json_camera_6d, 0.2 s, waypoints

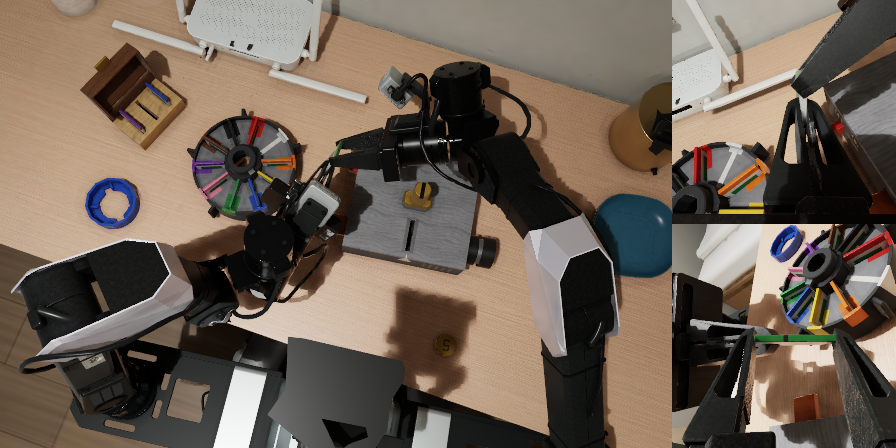R 8 -99 823, -96 7 25, 17 -55 82, 45. L -14 -74 817, 43 -79 44, 82 54 18, 3. Camera 929, 0 -22 -98
{"right": {"position": [0.008, -0.099, 0.823], "rotation": [-0.199, -0.831, -0.520, 0.172, -0.552, 0.816], "gripper": 0.045}, "left": {"position": [-0.014, -0.074, 0.817], "rotation": [0.380, -0.284, -0.880, 0.820, 0.543, 0.178], "gripper": 0.003}}

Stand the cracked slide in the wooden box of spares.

{"right": {"position": [0.008, -0.099, 0.822], "rotation": [-0.193, -0.834, -0.517, 0.166, -0.547, 0.821], "gripper": 0.065}, "left": {"position": [-0.016, -0.075, 0.817], "rotation": [0.379, -0.287, -0.880, 0.826, 0.534, 0.181], "gripper": 0.000}}
